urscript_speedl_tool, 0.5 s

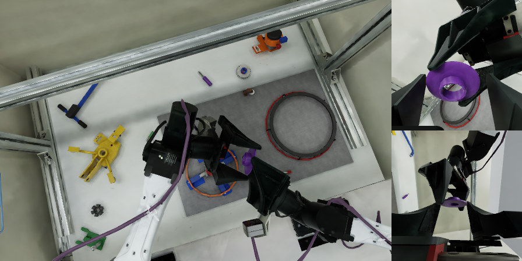R 128 627 43, -86 -14 48, 7 -98 -17, 69. L 123 630 49, 95 32 -7, -26 61 -75, 86. Camera 956, 0 98 19, 100 0 0

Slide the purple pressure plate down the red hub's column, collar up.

speedl(in_tool([0.000, 0.000, 0.000, 0.00, 0.00, 0.00]), a=5) # right
rq_move(171) # right
speedl(in_tool([0.001, 0.000, -0.001, 0.00, 0.00, 0.00]), a=5) # left
rq_move(0) # left
